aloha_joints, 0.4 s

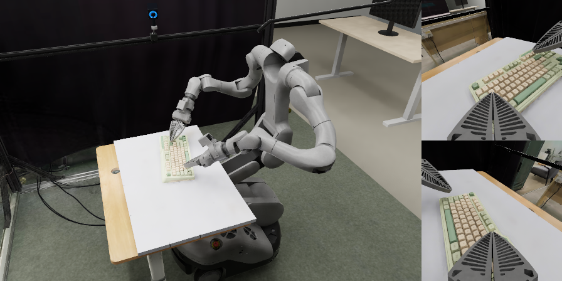R joints -99 -32 10 -133 -5 -47 57, 503 -166 98, 58 55 -61, 77 -62 18, 0. L joints 85 62 21 -140 -56 46 10, 488 61 92, 62 -51 -59, -69 -71 -12, 0. Camera 790 1256 1074, -28 -78 -56, -94 34 0
[1.475, 1.091, 0.361, -2.448, -0.984, 0.801, 0.180, 0.00, -1.721, -0.561, 0.172, -2.317, -0.082, -0.820, 1.002, 0.00]

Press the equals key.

[1.419, 1.071, 0.399, -2.416, -0.969, 0.824, 0.136, 0.00, -1.683, -0.585, 0.148, -2.276, -0.070, -0.810, 1.018, 0.00]
